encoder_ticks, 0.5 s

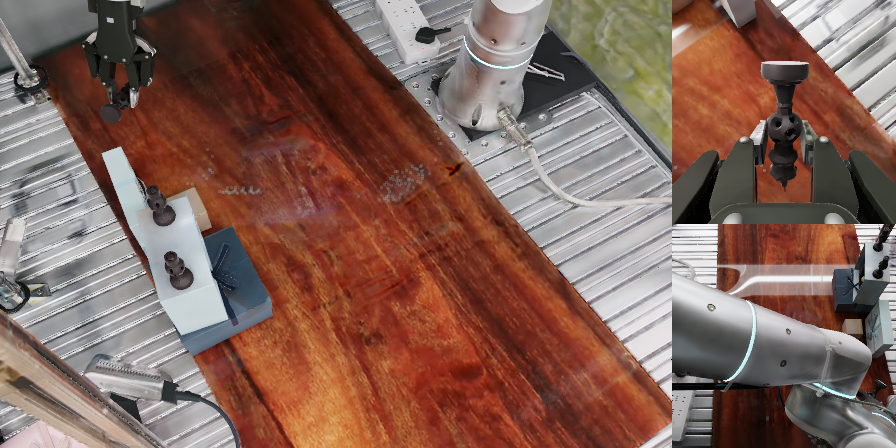R joints -57 -48 39 97 -3 54 -81, 616 -267 81, 31 34 -89, 80 -60 5, 31. Camera 637 550 1007, -23 -39 -89, -88 47 2
1399,1506,2496,3154,2014,2667,1130,31

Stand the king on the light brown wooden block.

1312,1514,2549,3181,2286,2649,1441,20
